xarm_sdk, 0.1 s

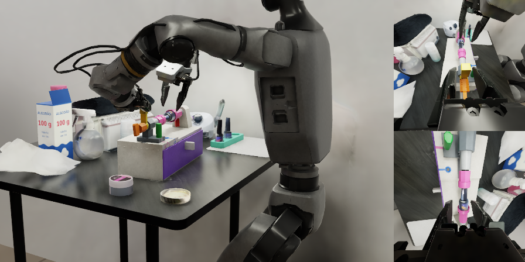R 299 15 164, 25 4 -97, 96 13 26, 36. L 301 137 172, 11 -88 -45, -99 -12 0, 29. Camera -322 1008 340, 47 -86 -21, -88 -48 1
right.set_servo_cartesian([298.8, 14.5, 164.1, 165.1, -0.1, 98.0])
right.set_gripper_position(370)
left.set_servo_cartesian([301.0, 137.5, 171.8, -179.6, -63.0, -83.5])
left.set_gripper_position(298)

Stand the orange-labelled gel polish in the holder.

right.set_servo_cartesian([302.1, 14.7, 166.4, 164.1, 0.2, 97.8])
right.set_gripper_position(375)
left.set_servo_cartesian([301.0, 137.5, 171.9, -179.8, -62.9, -83.4])
left.set_gripper_position(308)
